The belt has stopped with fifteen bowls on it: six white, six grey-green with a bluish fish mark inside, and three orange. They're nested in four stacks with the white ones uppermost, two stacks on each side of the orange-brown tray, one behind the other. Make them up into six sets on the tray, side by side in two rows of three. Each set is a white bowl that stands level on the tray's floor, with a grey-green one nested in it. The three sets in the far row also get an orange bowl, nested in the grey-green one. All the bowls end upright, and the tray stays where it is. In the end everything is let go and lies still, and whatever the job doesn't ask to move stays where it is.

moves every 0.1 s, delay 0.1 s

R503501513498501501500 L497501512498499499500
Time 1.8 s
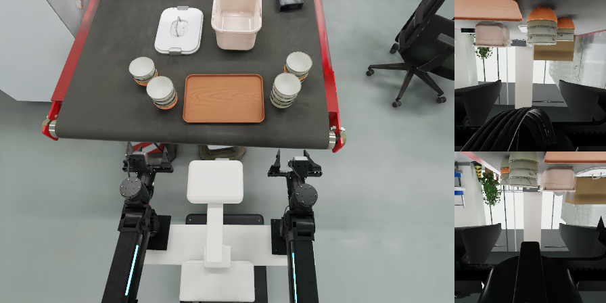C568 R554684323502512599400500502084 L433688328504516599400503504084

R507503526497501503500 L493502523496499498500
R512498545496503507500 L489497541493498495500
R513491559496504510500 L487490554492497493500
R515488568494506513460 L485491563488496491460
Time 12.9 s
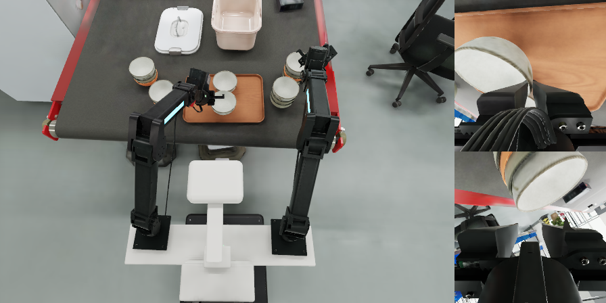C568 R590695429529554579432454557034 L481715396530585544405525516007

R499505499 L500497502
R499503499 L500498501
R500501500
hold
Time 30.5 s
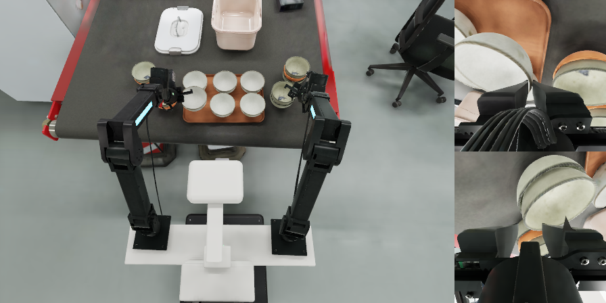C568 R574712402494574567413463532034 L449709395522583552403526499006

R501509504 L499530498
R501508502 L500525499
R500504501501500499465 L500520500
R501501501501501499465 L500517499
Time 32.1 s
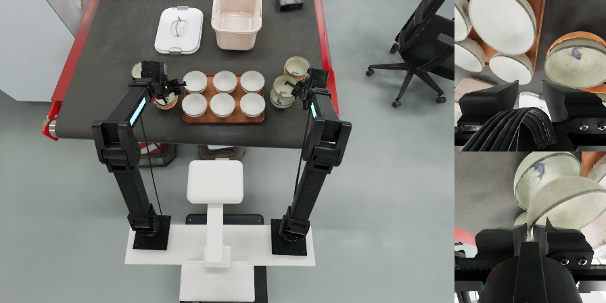C568 R574706403495575566412465533008 L441700401519580558404528493034

R469469519502494498493 L442515528503478499500
R459484524502493497493 L442519530504477499500
R454502526501492497493 L442515531506477499500
R456510524500493497493 L441515531506478499500
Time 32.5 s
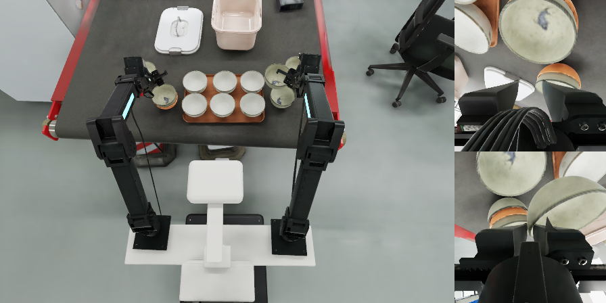C568 R562698410492574567409467525008 L419702412503575566410531469035

R460509526501494497493 L441515531505479499500
R462505527502495497492 L442517530504481499500
R467503524502497498493 L450517525502486499500
R472503519502498499493 L457518519500490499500
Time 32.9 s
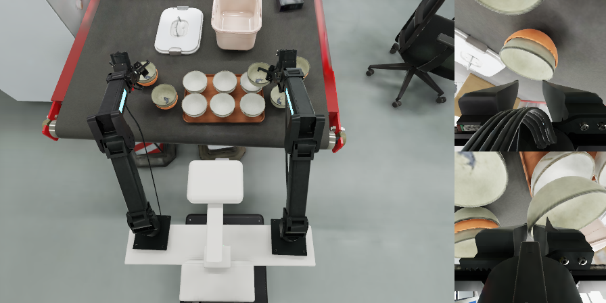C568 R545703420488575566406470517008 L397704425487568572420536451035

R487499511 L476516508498494499500
R498496506 L492515500496497499500
R504493504 L501512497496499500500
R505492504 L501511497497500500500
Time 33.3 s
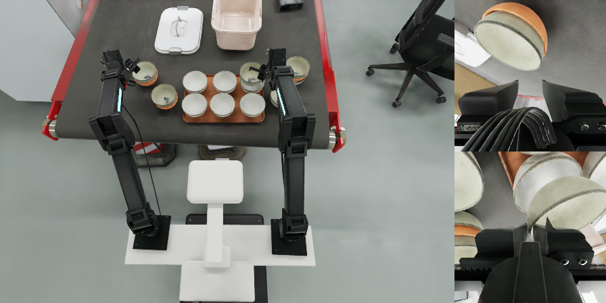C568 R539706423488575565406471515008 L389706430483567572424537447035

R502493504 L500512497497499500500
R502492504 L499512497
R502493503 L499510498
R502496502 L500508498
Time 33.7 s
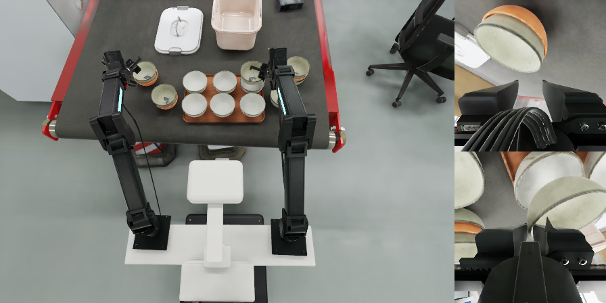C568 R540705423488574566406471516008 L389707429482568571424537446035

R501498501 L500505499
R500498501
hold
hold
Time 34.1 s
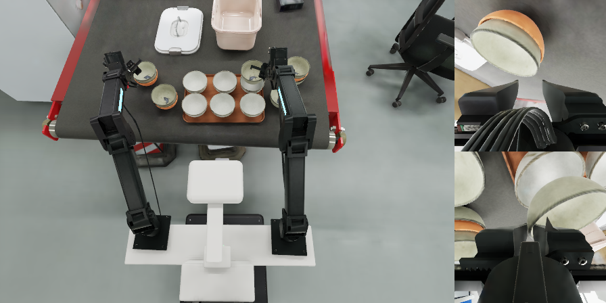C568 R540704424488574566406471516008 L389709429482569570424536445035

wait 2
R500510498 L499507503
R500521495 L498515507
R500527496 L498518506
R500525498 L499516504
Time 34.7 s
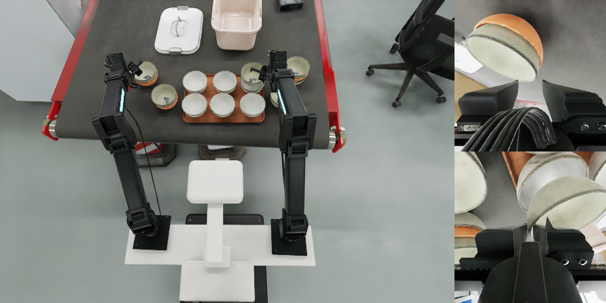C568 R541709422488574566406471516008 L389713430482570569424535445035

R499517501 L499509503
R499516500 L499507502
R499512499498500500516 L499505501500501501465
R499509499498500500516 L499502501500501501465
